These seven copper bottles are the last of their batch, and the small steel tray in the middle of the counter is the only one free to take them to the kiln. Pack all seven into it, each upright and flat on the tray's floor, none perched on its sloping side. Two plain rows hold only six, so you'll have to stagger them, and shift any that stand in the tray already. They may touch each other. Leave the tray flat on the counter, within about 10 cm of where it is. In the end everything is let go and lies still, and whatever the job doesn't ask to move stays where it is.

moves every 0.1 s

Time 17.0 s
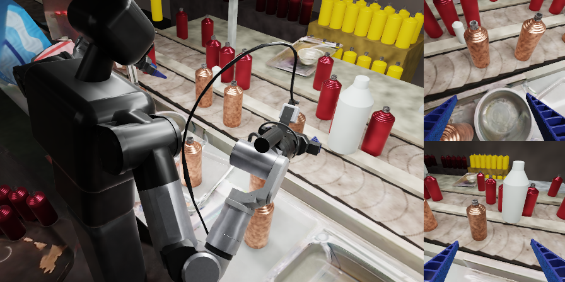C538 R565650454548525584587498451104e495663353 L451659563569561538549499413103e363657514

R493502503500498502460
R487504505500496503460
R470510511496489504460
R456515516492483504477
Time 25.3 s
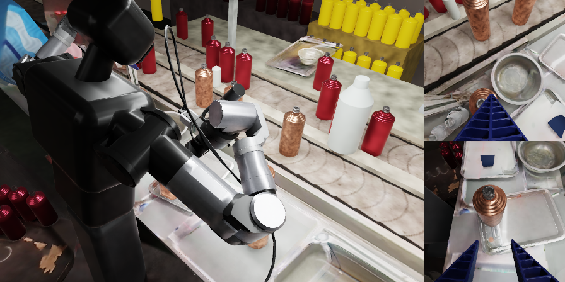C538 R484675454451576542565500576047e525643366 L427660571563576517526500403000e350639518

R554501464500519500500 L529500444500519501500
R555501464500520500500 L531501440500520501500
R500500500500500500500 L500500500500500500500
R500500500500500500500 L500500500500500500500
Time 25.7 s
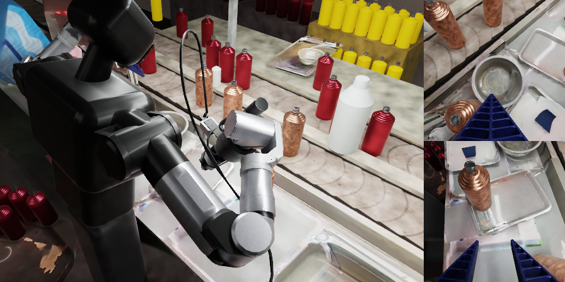C538 R499675445459576551577500563047e517639350 L435660556564576505508500400000e351640518

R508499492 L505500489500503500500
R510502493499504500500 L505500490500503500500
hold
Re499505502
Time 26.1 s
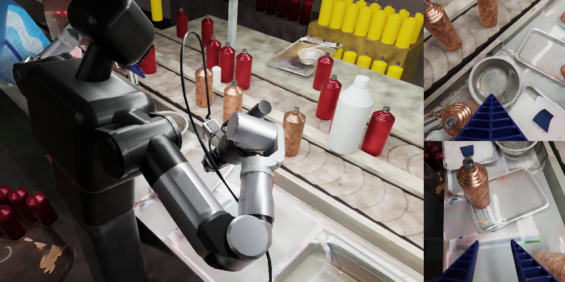C538 R501675443460576552579500561047e515638348 L436660553564576504506500400000e351640518

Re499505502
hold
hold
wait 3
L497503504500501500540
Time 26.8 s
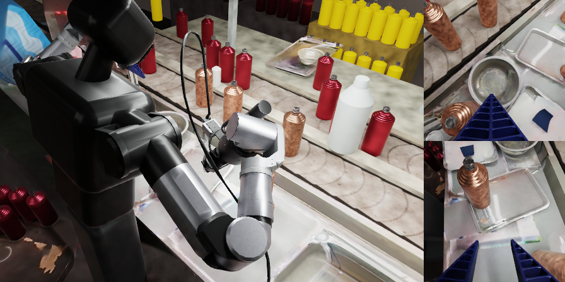C538 R501675443460576552579500561047e515639348 L436660553564576503505500400005e351640518

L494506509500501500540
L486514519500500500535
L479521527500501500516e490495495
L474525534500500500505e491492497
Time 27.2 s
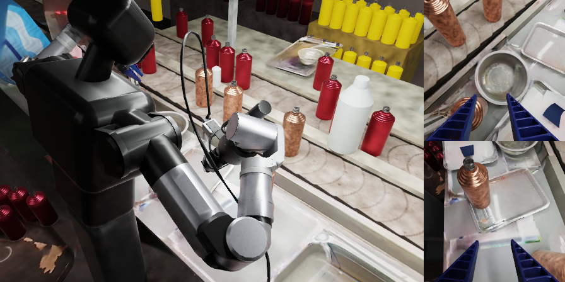C538 R501675443460576552579500561047e515639348 L430666562565576502502501400046e349640517

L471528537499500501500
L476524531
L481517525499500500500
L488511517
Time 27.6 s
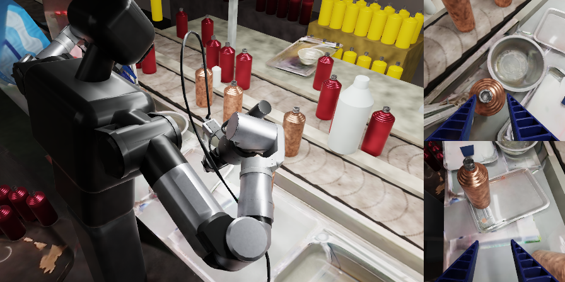C538 R501675443460576552579500561047e515639348 L421675574565576501502500400046e350639518

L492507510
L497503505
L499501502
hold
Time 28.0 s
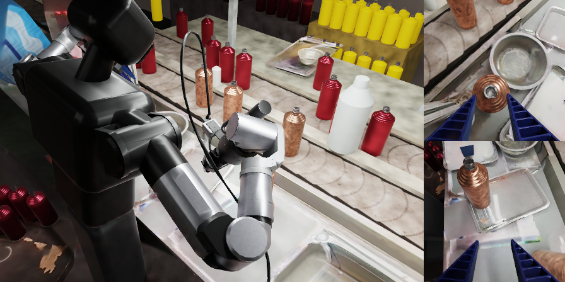C538 R501675443460576552579500561047e515639348 L419676575565576501502499400046e350639518

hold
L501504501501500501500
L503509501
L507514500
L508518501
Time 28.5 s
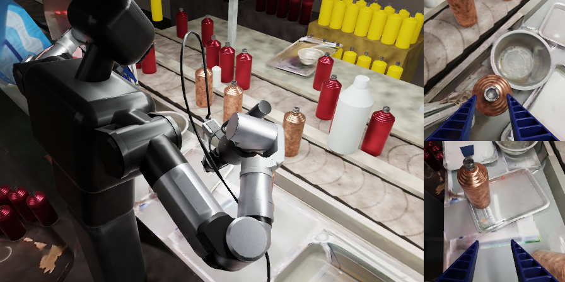C538 R501675443460576552579500561047e515639348 L421681576564577501502500400046e351640518

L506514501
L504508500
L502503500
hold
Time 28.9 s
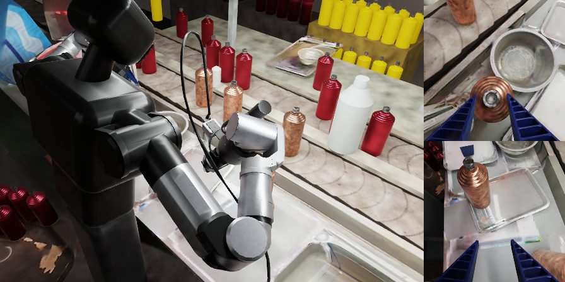C538 R501675443460576552579500561047e515639348 L422684576564577501502500400046e352642518

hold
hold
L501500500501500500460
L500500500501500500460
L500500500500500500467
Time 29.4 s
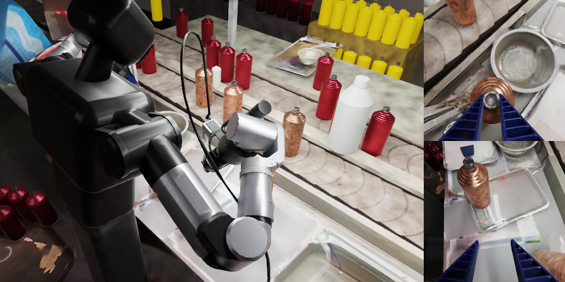C538 R501675443460576552579500561047e515639348 L422684576564577502502501400024e352642518

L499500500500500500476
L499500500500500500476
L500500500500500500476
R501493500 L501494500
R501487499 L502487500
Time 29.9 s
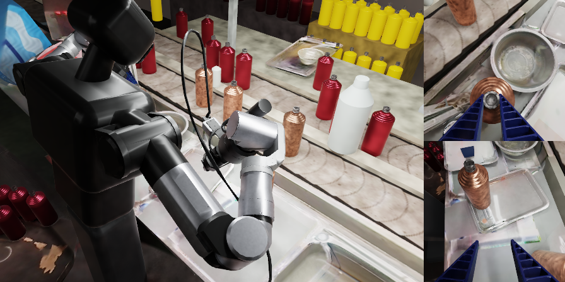C538 R501674443460576552579500561047e516638348 L422683576564577501502500400024e352641518

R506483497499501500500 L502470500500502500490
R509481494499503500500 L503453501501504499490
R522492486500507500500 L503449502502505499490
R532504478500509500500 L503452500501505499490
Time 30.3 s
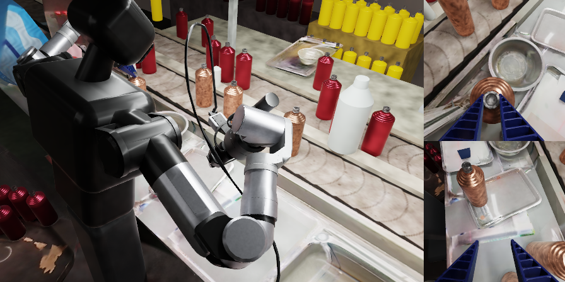C538 R507669438463576553582500557047e514636346 L423667575563578497495500400024e352634522

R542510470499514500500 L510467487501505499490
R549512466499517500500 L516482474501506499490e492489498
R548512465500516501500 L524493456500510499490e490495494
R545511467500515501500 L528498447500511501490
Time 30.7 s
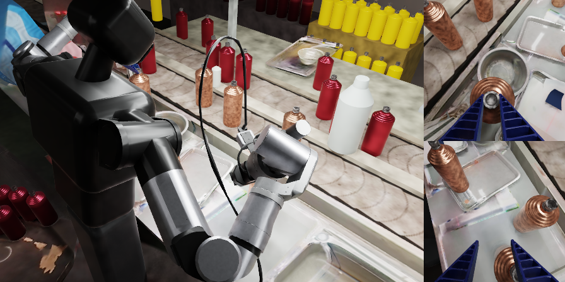C538 R526673425476576560593500538047e505639339 L430660562563577491485500401024e351630523

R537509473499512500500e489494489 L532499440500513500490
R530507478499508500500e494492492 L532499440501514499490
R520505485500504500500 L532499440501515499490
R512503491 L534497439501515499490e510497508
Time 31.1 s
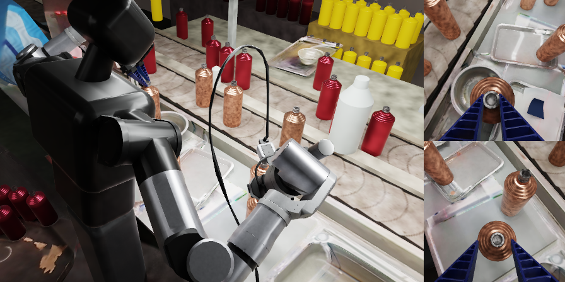C538 R537676417482577562596500529047e502638336 L443661537560577478466500406024e353632523

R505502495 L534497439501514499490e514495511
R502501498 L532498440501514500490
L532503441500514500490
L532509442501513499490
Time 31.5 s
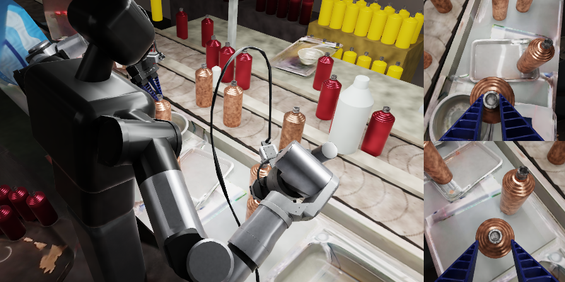C538 R538676417482577562596500528047e502638336 L457662513555577468449500414024e362632528

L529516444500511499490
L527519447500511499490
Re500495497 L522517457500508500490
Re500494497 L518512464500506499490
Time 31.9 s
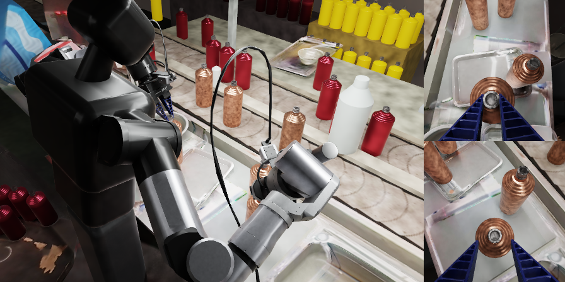C538 R538676417482577562596500528047e502637336 L467670493550577461439500421024e374638531

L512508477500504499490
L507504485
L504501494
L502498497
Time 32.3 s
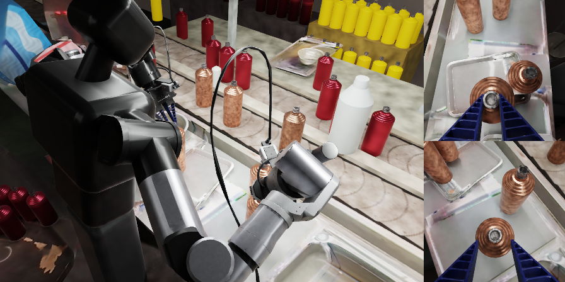C538 R538676416482577562596500528047e502637336 L470672488549577460437500422024e379640531

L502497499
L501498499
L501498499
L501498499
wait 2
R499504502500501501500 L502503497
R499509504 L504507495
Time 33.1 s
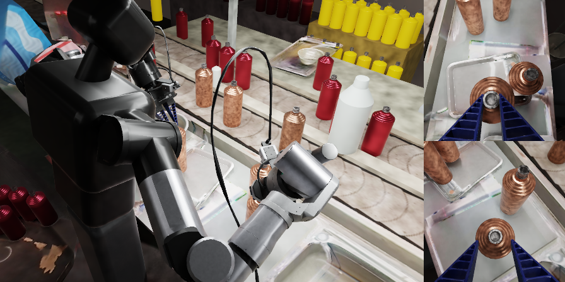C538 R538677417482577562596501528047e502637336 L470673488550577460437501422024e379641530

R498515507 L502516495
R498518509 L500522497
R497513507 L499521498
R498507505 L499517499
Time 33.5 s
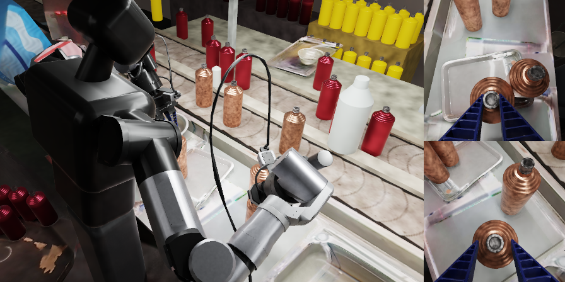C538 R537683419482577562596501527047e501639337 L471681486550577460437501423024e378645528

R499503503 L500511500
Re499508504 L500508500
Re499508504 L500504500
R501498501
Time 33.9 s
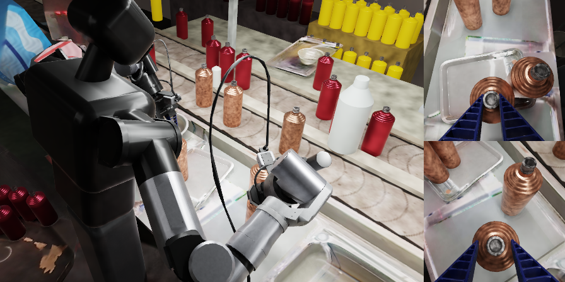C538 R537684420481576562596501528047e501641338 L471683487550577460437501422024e377646527

R501498500
hold
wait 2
R500499500500500499460 L499500500500500500524
R500500500500500499460 L500500500500500500524
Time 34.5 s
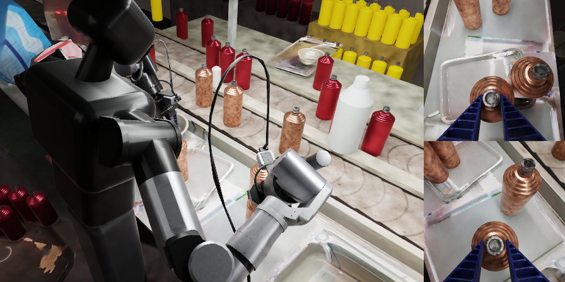C538 R537684420482577562596500528029e501641338 L471683486550577460437501422035e377646527

R500500500500500500467 L500500500500500500519
R500500500500500500477
R500500500500500500477
R500500500500500500477
hold
R500494501 L500494501
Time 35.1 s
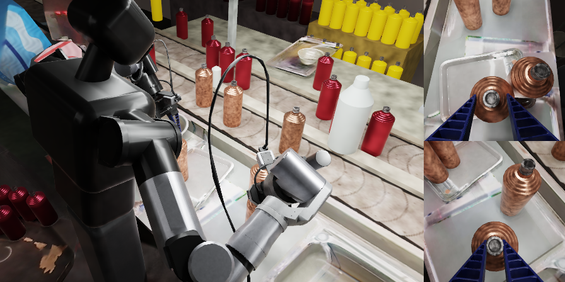C538 R537684420482577562596501528024e502641338 L471683486550577460437500422046e377646528

R499487502 L500487501
R497474505500498500490 L505481507501497500500
R496465506500495499490 L508477512501495500500
R482476516501491498490 L518482526501492500500
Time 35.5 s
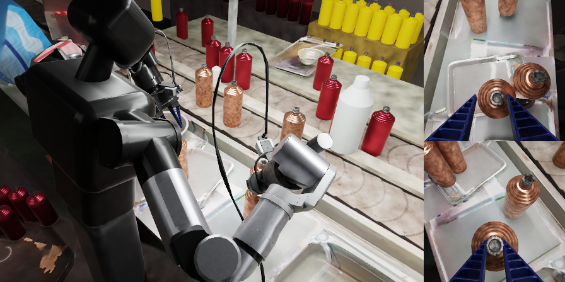C538 R535674422479577560595501532024e506637338 L473675490552577463441501419046e380642530

R468490525501488499490 L527489539501488500500
R451497533501482500490 L533490547500483500500
R445497537501478499490 L535490551500480500500
R441498539500476500490 L536490553500479500500
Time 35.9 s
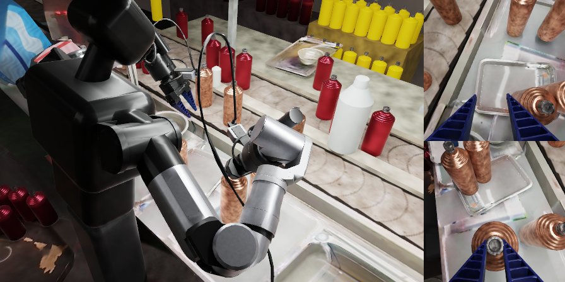C538 R515673435464577553583501555024e513636345 L487671510560577478464501407046e388640532

R442499539500475500490 L536490552500479500500
R444499537501477500490 L536490552500478500500
R446498535501480500490 L536490551500477500500
R456498529501485500490 L535490551500479500500
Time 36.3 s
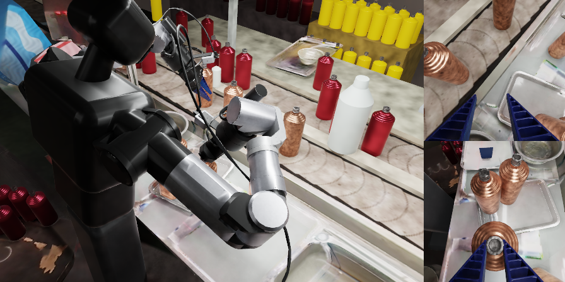C538 R493673449450577540563501578024e526635361 L502667533565576499496501400046e400636532

R463498524501488500490 L535490551499480501500
R476499516500493500490 L534491550499481501500
R485498510500497500490 L532492546500484500500
R494499505 L526496538500488500500
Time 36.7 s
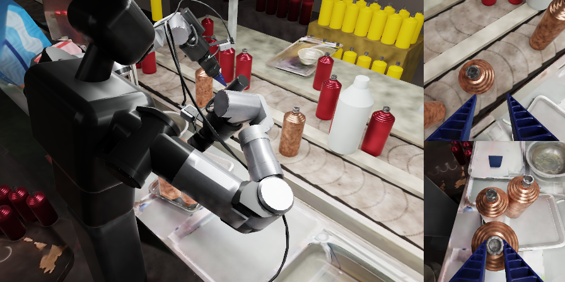C538 R484673455447577535557501582024e529637372 L516663553563577514521501402046e414630530

R497498502 L520499530500491500500
L513500520500495500500
L508500512
L504500506
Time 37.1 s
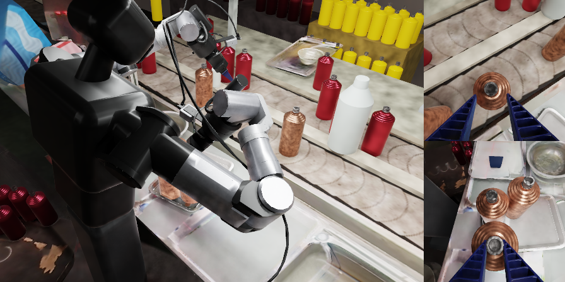C538 R484673456447577535556501583024e530638372 L521663560562576518527501404046e421627528

hold
hold
hold
R496503501 L503504500
R493506502 L504509501
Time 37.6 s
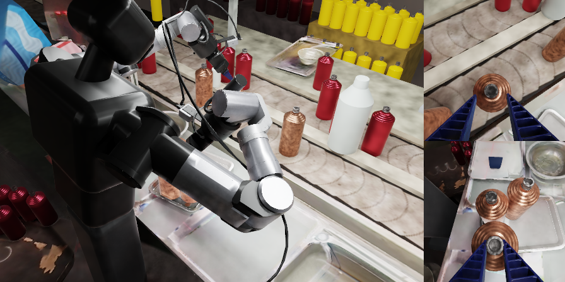C538 R483673456447577536556501583024e529638372 L522664561562576518527501404046e422627528

R495515501 L506515502
R498522500 L507519503
R499521499 L505517502
R499516499 L502511502
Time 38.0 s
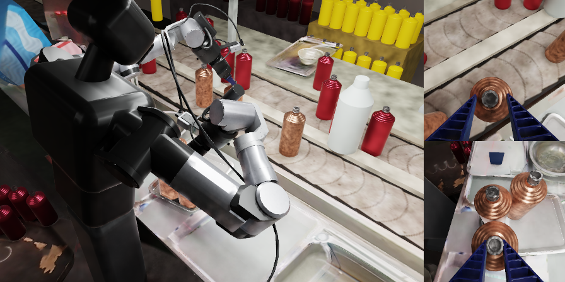C538 R482680456447577535556501583024e527642372 L525669561562576518527501404046e424628526

R500511500 L501505502
R500507500 L499503501
R500504500 L499501501
R500502500
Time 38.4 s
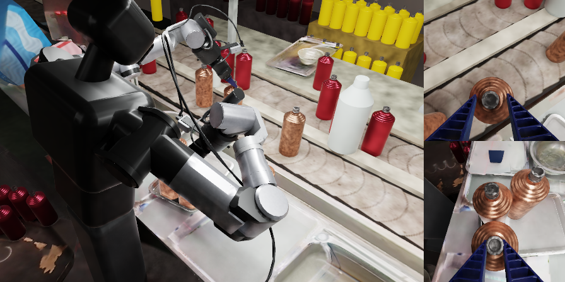C538 R482683456447577536556501583024e527643371 L525671561562576518527501404046e424629526

hold
R500502499
R500502499
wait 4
R500501499500500500525 L500500500500500501460
R500501499500500500525 L500500500500500501460
R500500500500500500519 L501499499500500500468
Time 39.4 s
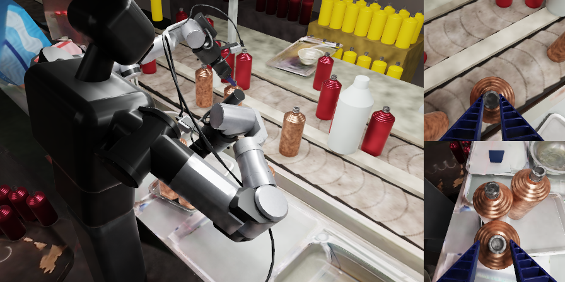C538 R482683456447577536556501583044e526643371 L525671562561577518527501404024e425628526

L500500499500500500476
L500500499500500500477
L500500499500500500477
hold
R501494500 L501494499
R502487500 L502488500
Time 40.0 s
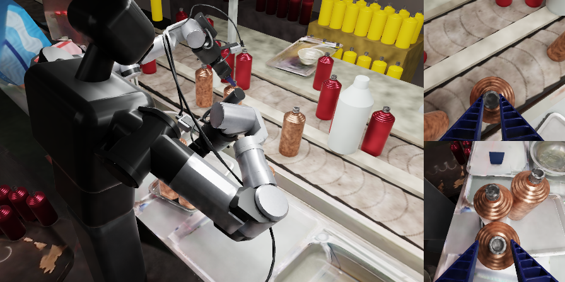C538 R482681456446576536556501583047e527642371 L524670562560578518527501404023e424628526

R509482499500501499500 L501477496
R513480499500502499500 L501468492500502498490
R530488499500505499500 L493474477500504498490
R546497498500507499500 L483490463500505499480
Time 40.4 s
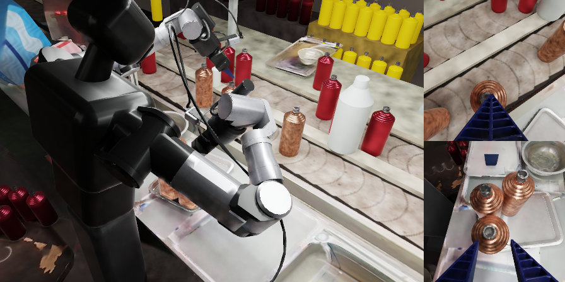C538 R490675456448577538559500580047e528638369 L522661555562577516525500403000e422626528

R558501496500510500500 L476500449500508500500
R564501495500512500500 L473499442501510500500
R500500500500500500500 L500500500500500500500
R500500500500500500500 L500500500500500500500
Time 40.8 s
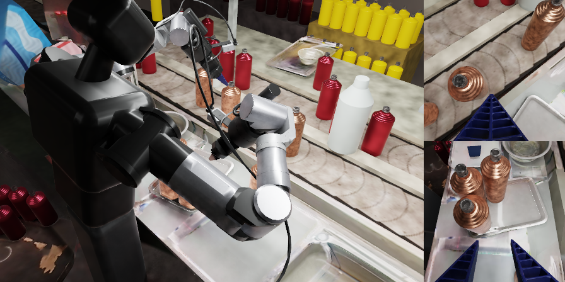C538 R503675455451576542565500576047e528637365 L516662544562577513519501402000e416631530

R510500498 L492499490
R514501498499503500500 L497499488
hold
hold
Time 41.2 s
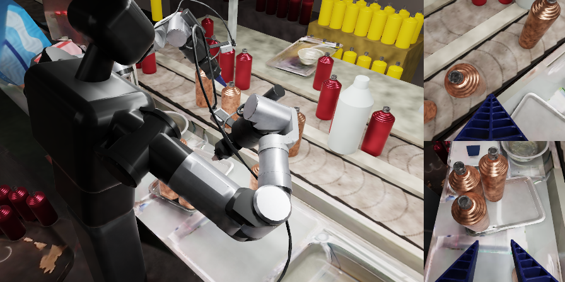C538 R506675455452576543566500575047e527636365 L515661541563577512517501401000e415631530

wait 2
L501501505499499500540
L502501510499498500540
L505502522500496499536
L508501531500494498516
